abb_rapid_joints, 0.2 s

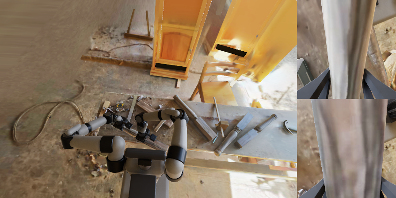R joints -87 6 -99 -95 -58 -64 -31, 243 26 101, -10 -18 -98, -91 40 2, 56. L joints -50 79 -68 -123 -7 7 -61, 323 209 92, -11 -20 -97, -91 40 2, 43. Camera -182 -14 1293, 56 3 -83, 7 -100 2
T_ROB_R: MoveAbsJ [-86.8,5.6,-98.7,-94.8,-58.3,-64.0,-31.4], vmax, fine, tool0;
T_ROB_R: g_MoveTo 56.2;
T_ROB_L: MoveAbsJ [-49.5,78.8,-68.4,-122.8,-7.4,7.0,-61.4], vmax, fine, tool0;
T_ROB_L: g_MoveTo 42.5;

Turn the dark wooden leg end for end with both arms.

T_ROB_R: MoveAbsJ [-91.5,3.3,-100.8,-89.0,-40.1,-57.4,-38.1], vmax, fine, tool0;
T_ROB_R: g_MoveTo 15.5;
T_ROB_L: MoveAbsJ [-49.2,67.4,-60.0,-109.6,-11.9,-9.8,-70.9], vmax, fine, tool0;
T_ROB_L: g_MoveTo 1.3;
